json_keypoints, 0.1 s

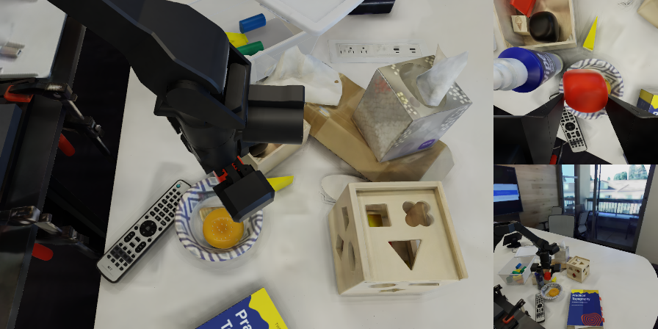R 376 -44 137, 6 8 -100, 49 -87 -4, 46. Camera 395 -276 614, 3 45 -89, 100 -7 0
{"arm": {"points": [369.7, -53.1, 256.5, 360.4, -15.1, 138.4, 392.5, -72.4, 135.7]}}

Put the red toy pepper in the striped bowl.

{"arm": {"points": [359.4, -57.2, 246.5, 350.4, -20.7, 128.5, 380.6, -73.7, 125.6]}}
